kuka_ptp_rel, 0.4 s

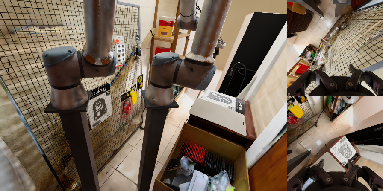R joints -125 -93 -124 -44 77 139, 272 -645 296, -2 -27 -96, 10 -96 26, 87. L joints -75 -54 -111 -75 85 14, 377 153 618, 51 3 -86, -1 100 3, 88. Camera -564 4 563, 83 -20 -53, -18 -98 9

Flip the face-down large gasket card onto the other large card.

R: PTP_REL {A1 -5.02, A2 -3.75, A3 -1.29, A4 3.32, A5 -0.63, A6 11.81}
